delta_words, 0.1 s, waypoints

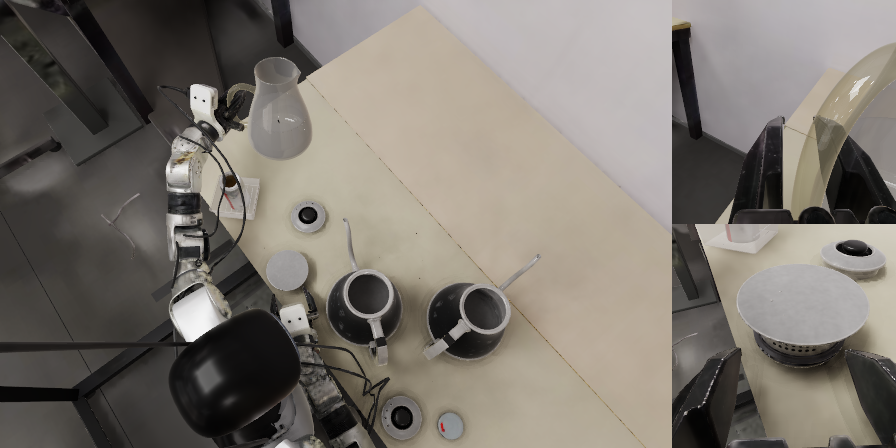R -98 965 201, -26 32 91, 96 0 28, 60. L -202 798 593, 46 13 88, 89 -13 -44, 15. Camera 996, 0 94 35, 100 0 0

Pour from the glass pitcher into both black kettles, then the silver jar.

R left 1 up 1 tipaway 0 open 1 L left 16 up 37 near 10 tipaway 5 cw 6 tipright 1 close 15
